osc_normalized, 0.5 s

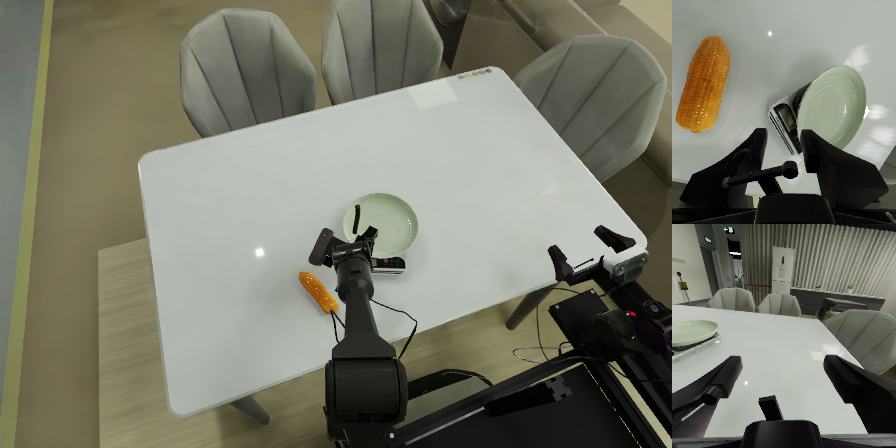R 178 -287 162, 99 3 -16, 5 -99 10, 98. L 311 175 101, 35 -21 -91, 60 -70 40, 39. Camera -43 339 925, 48 -16 -86, -31 -95 0

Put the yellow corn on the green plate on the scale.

[0.000, 0.000, 0.000, 0.000, 0.000, 0.000, -1.00, -0.197, 0.384, -0.049, 0.611, -0.099, -0.304, -0.30]
